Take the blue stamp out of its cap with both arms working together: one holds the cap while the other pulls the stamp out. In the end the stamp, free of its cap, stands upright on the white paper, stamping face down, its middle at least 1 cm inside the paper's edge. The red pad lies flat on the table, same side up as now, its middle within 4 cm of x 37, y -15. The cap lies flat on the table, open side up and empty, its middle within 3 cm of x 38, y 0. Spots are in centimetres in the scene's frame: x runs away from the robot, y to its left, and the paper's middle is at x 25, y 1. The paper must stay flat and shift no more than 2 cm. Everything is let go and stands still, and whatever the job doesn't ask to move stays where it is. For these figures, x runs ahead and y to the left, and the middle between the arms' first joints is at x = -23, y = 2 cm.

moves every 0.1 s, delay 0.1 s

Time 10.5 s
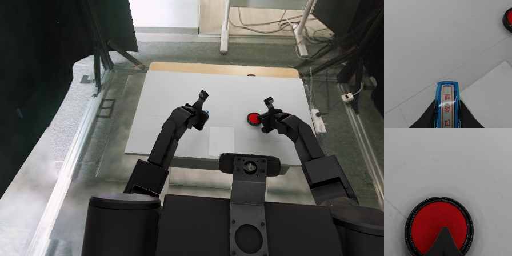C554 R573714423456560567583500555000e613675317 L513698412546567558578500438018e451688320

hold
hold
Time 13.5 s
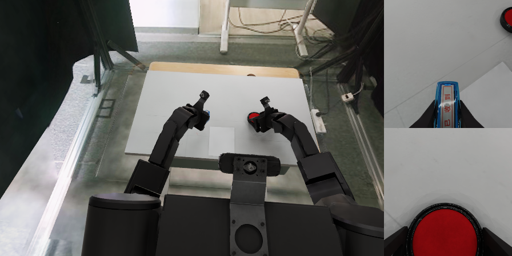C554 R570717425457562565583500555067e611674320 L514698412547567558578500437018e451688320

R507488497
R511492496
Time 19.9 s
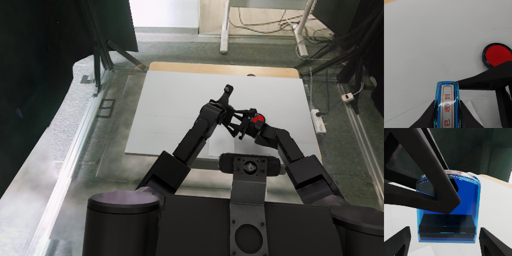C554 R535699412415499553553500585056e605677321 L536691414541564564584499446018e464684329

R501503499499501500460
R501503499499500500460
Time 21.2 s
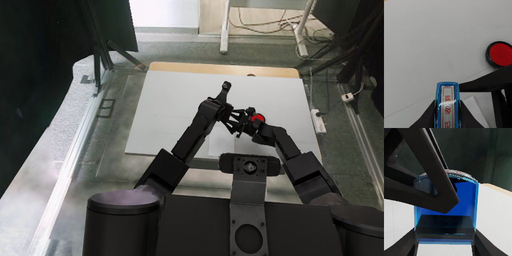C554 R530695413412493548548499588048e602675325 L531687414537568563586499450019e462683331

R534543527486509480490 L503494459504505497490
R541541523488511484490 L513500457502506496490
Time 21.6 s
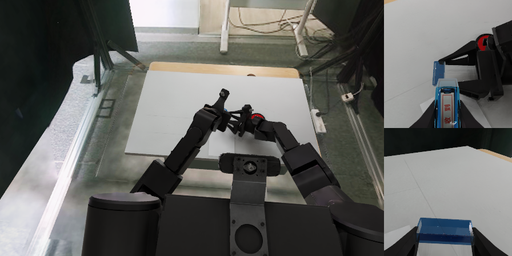C554 R536709420417519552553501585048e601671330 L531685403542563565584500446018e457687323

R501496514496501492490 L504539485497499501482
R497497511496501494490 L505539484496500501490
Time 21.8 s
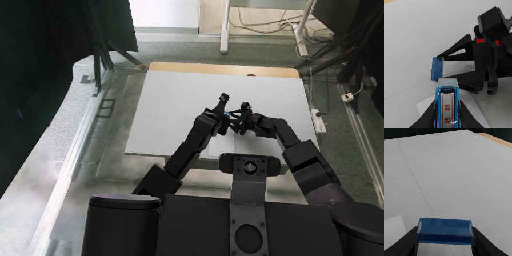C554 R537710422419529551553500585048e601669332 L531689401543561566584500446018e457689320

R497502509495501493490 L503535488497499501490
R498500509496501495490 L503530490497499502490
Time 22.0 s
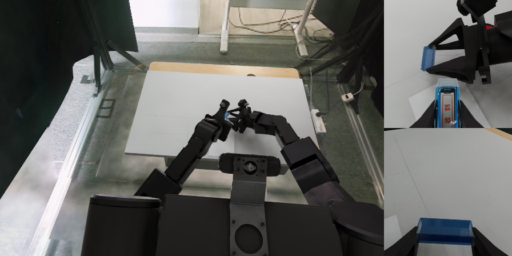C554 R537712423421536550553500585048e600668334 L532694399543562566584499446018e457690318

R498498509497500496490 L503528490497500502490
R499498507498500497490 L504522492
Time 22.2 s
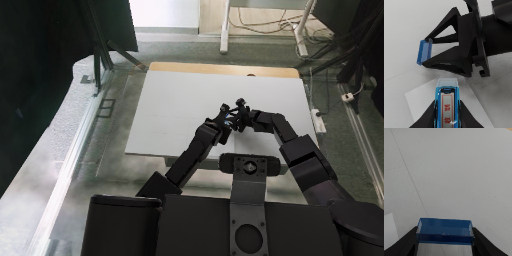C554 R537712424423541549553500585048e599667335 L532698398542562566584500446018e457691316

R499499505498501498490 L502521493497499501490
R499501503498500498490 L501519495497499501490
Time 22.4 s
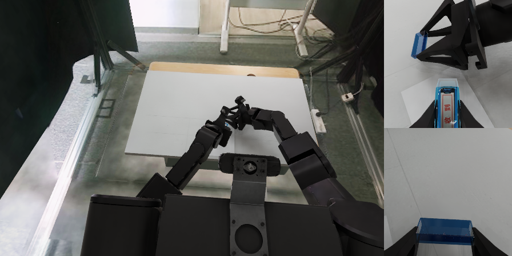C554 R537712426424543548554500584048e598666336 L532700397542562566584500446018e457691315

R498500503498500498490 L502519494
R498498505498500497490 L503519494
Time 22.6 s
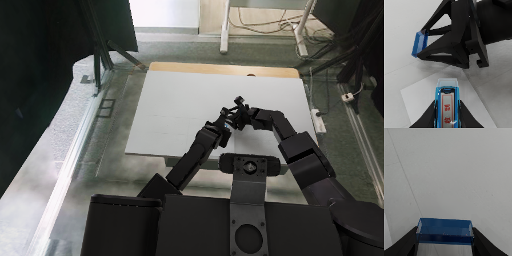C554 R537713426425546548554501584048e598666337 L532701397542562566584500446018e457692314

R497497505499500498490 L503519494
R497498505499500499490 L502519494
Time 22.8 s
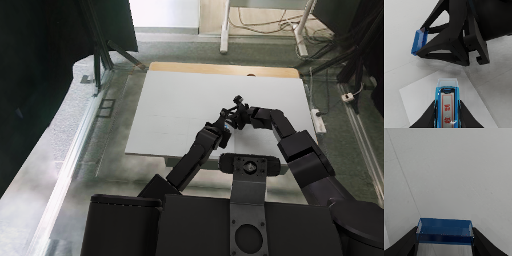C554 R537714426426548547554500584048e597665338 L532703397542562566585500447018e457692314

R498499503 L503515494
L503513494
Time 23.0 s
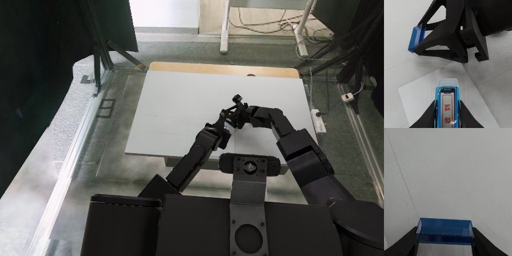C554 R536714427426549547554501584048e597664338 L532704397542562566585500447018e457692314

L503511494
R499498501 L503510495
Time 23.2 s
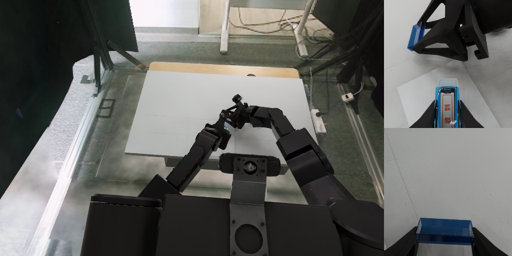C554 R536714427426549547554501584048e597664339 L532704397541563566585500447018e457692314

R499498501 L503510495
R499497501 L503510495
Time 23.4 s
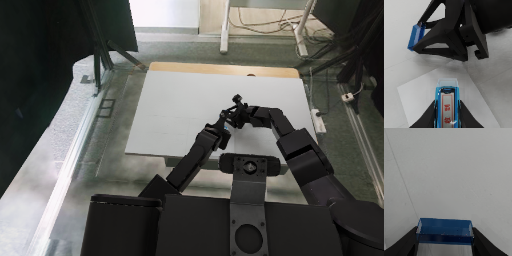C554 R536714427427549547554501584048e597664339 L532705397541563566585500447018e457692314

R499498501 L502508495
L501504497
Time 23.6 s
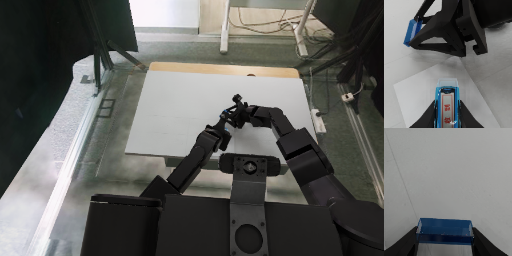C554 R536713427427549547554501584048e597664339 L533706396541564565585499447018e457692313

hold
hold
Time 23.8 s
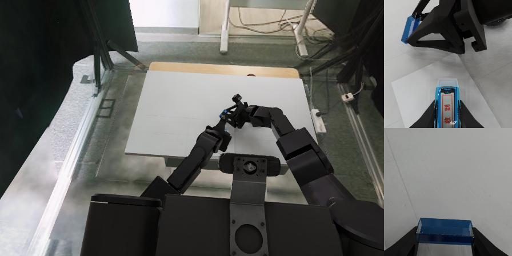C554 R536713427426549547554501584048e597664339 L533707396541564565585499447018e457693313

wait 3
R500501500 L500501500496500502490
R500502500 L500500500493500504490
R500503500 L501496503491500506490
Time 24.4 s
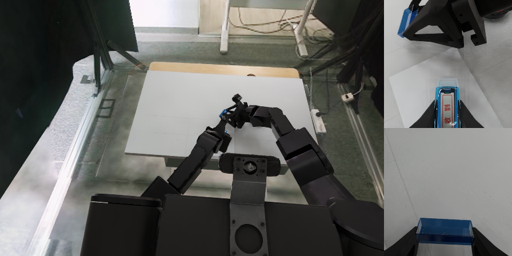C554 R536713427426549547554501584048e597664339 L532709395539568562585499447018e458692313

R500504500 L501493505489500508490
R500505500 L502492507488500508490
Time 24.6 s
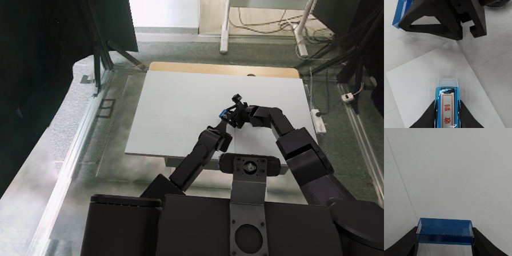C554 R536713427426549547554501584048e596664339 L532709394535576555585499447018e459692315

R500505499 L502491507488500507490
R501506499 L503491507490500506490
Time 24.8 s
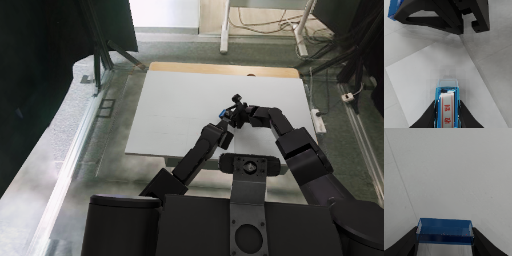C554 R535714427426548547554501584048e596663340 L532709394530583547585500447018e462690320

R501505500 L502492507492500505490
R501506500 L502497505495501503490
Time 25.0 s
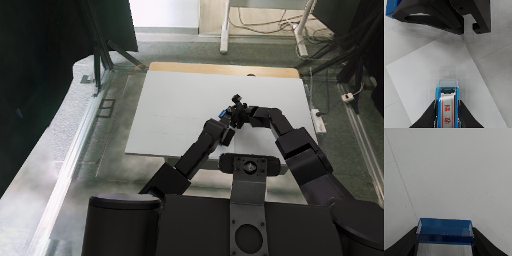C554 R535714427426548546554501584048e596663340 L532709394526588540585500447018e464688323

R501505500 L502499505e496491514
R501506500 L501502504e493493511
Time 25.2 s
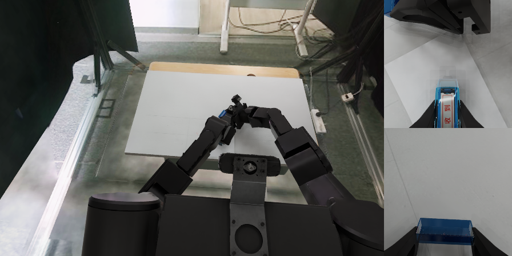C554 R535715428426548546554502584048e595663340 L533709394525590537585499447018e464687325

R501506500 L496502506
R501506500 L492504507
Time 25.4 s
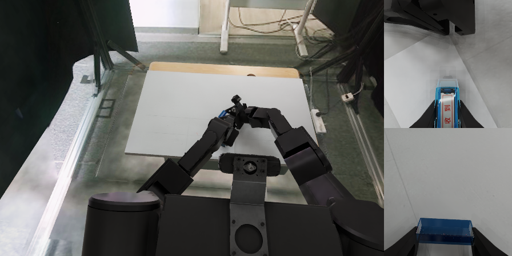C554 R535715428426548546554501584048e595663340 L535710393525590537583499445018e464686327

R501505499 L493504507
R501504499 L493502505
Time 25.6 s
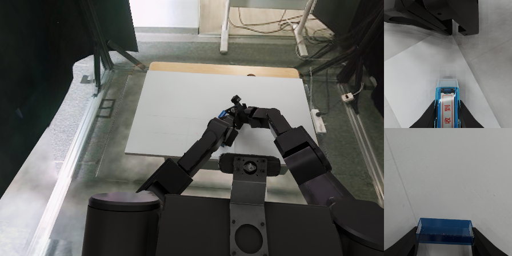C554 R535716428426548546554501584048e595662341 L535711394525589537584499445018e464686327

R501504499 L493502505
R501504499500500499524 L493501505499498501540e493496506
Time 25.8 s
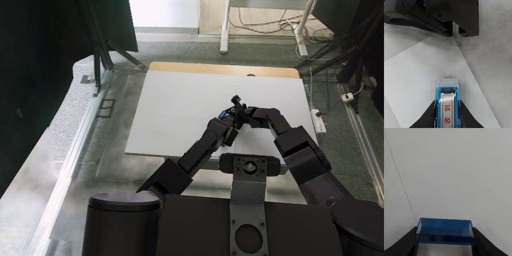C554 R535716428426548546554501584048e595662341 L535711394525589537584499445018e464686327

R501504499499500498524 L493501505499498501540
R501503499499500498522 L493500505500500501536
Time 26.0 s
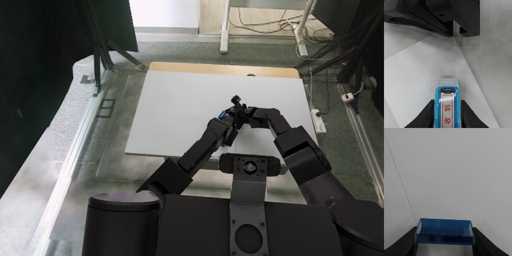C554 R535716428426549546554501584057e595662341 L535711394525590537584498446034e464686327

R500501500500500500505 L494497506501500500515
L495496505
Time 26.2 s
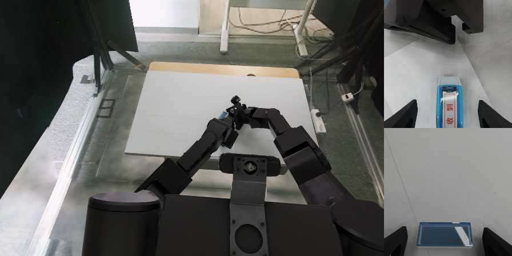C554 R535716428426549546554501584070e594662341 L534712394525590536584499446058e463686327

L498497503
L500498502
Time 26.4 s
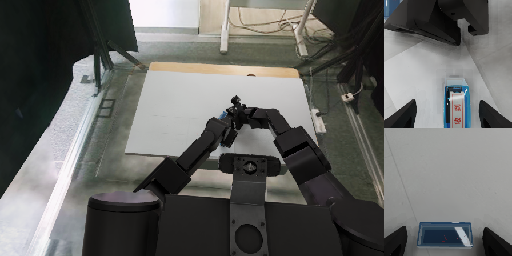C554 R535717428426549546554501584070e594662341 L533712395524590537584499446059e462685328

hold
R504493498 L497491497500500500511
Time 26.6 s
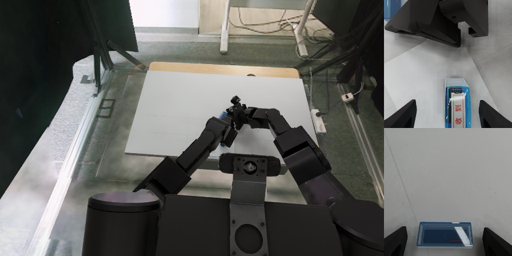C554 R535717428426549546554501584070e594662341 L533711395525590537584499446059e462685328

R508486495 L495482494500500500511
R512472493502500502500 L494468490502500499506
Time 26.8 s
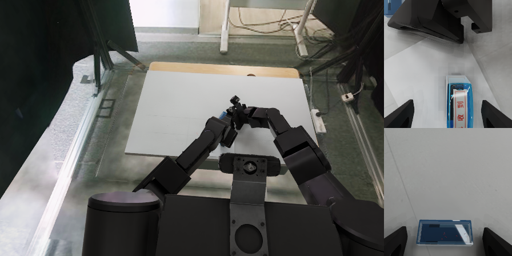C554 R535716428427551545553501585070e595663340 L532711394523591535584499446066e462685328

R521472489 L495459487
R521476490 L497463490503501498500e488492508
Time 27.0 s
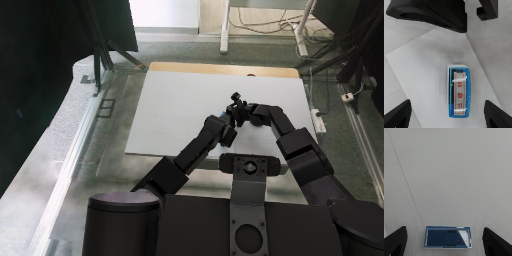C554 R536710426427551545553501585070e598665338 L531706391523591534584499447068e460685328

R515480492502501502500 L497470495503500499500e488490511
R507488494 L498483497503502501500
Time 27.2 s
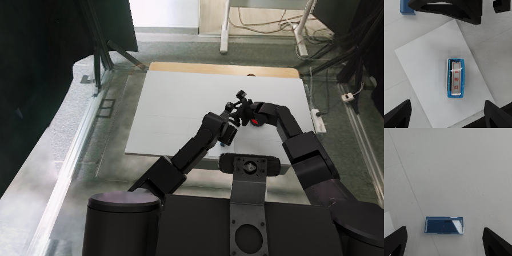C554 R540706425427551546554501584070e601666335 L529699390524591535585498448068e458684329

R506496495 L503492497502502499500
R507502496 L503499496
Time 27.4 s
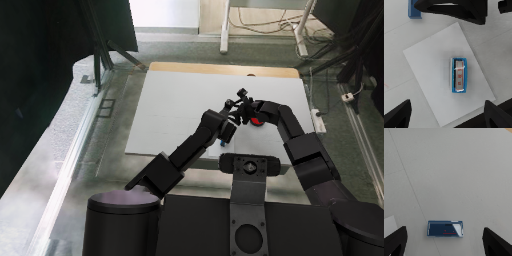C554 R540703425427550546554500584070e602667334 L528696390523590537585499447068e457682331

R507503496 L502500497
R507503496 L502500497
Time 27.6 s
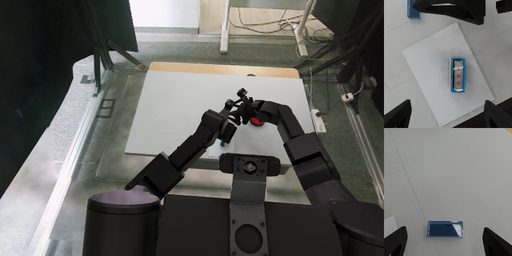C554 R540704425427550546554500584070e602667334 L528696390524590537585499447068e457682331

R506502496 L502500497
R503500498 L502500497
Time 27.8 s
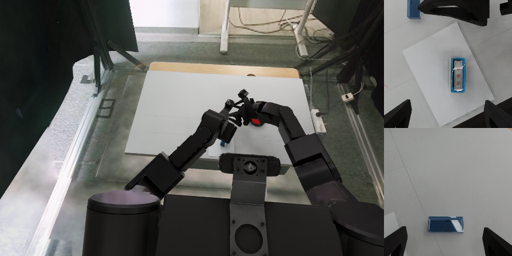C554 R541704424427550546554501584070e603668333 L529696390524590537585499447068e457682331

L501500498
hold
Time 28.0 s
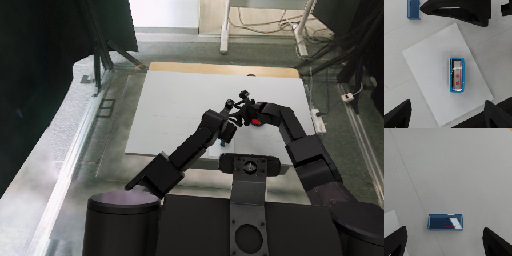C554 R541704424427550546554501584070e603668332 L529696390524590537585499447068e457682331

hold
hold
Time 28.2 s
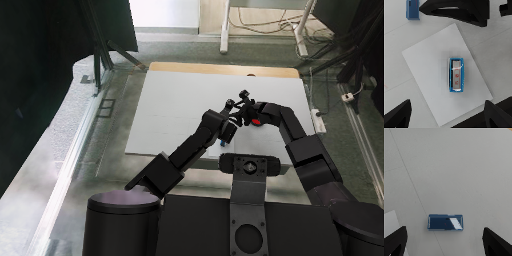C554 R541704424427550546554501584070e603668332 L529695390524590537585499447068e457682331

hold
hold
